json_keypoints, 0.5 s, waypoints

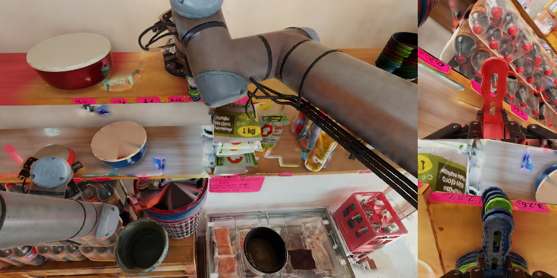R 609 31 418, 64 7 -77, -12 99 0, 24. L 507 501 63, 47 44 -76, -68 73 0, 23. Camera 49 7 744, 67 -3 -74, -4 -100 1
{"right": {"points": [532.8, 22.0, 510.5, 611.9, 8.6, 418.6, 606.8, 52.6, 418.4]}, "left": {"points": [450.7, 448.3, 154.7, 492.6, 516.9, 63.0, 522.1, 485.2, 63.0]}}

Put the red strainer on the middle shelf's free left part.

{"right": {"points": [533.7, 21.9, 506.2, 614.3, -4.1, 414.3, 606.3, 65.2, 414.1]}, "left": {"points": [560.9, 497.6, 118.3, 613.4, 555.4, 26.5, 626.4, 540.0, 26.5]}}
